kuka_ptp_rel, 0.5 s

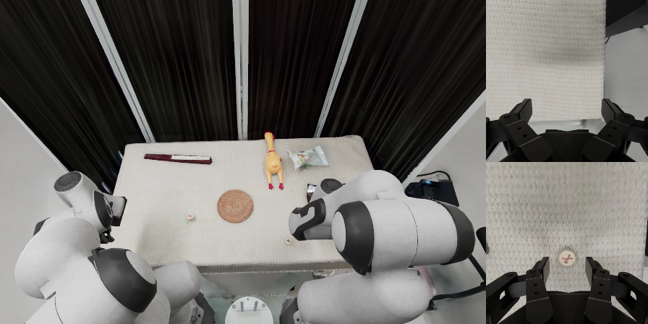R joints 1 -3 0 -171 -1 168 48, 313 -243 47, 0 -1 -100, -100 0 0, 45. L joints 26 -27 21 -166 15 140 79, 242 483 163, 1 0 -100, -100 0 -1, 85. Camera -120 8 1130, 56 3 -83, 4 -100 -1

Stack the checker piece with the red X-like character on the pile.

R: PTP_REL {A1 -0.27, A2 6.74, A3 -0.11, A4 0.94, A5 -1.61, A6 5.76, A7 1.22}
R: GRIP(40.7)
L: PTP_REL {A1 -0.17, A2 0.03, A3 0.18, A4 0.06, A5 0.04, A6 -0.06, A7 0.00}
L: GRIP(84.6)
